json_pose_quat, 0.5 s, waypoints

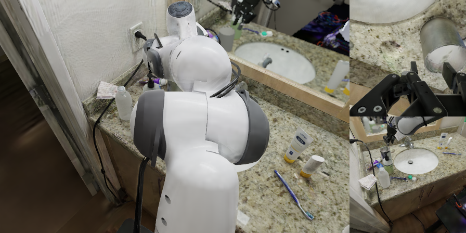R 716 375 155, 35 13 -93, -35 94 0, 42. Camera 3 -1 813, 55 33 -76, 51 -86 -1
{"arm": {"position": [0.716, 0.375, 0.155], "rotation": [0.188, -0.173, 0.966, 0.033], "gripper": 0.042}}

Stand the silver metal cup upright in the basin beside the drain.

{"arm": {"position": [0.734, 0.382, 0.129]}}
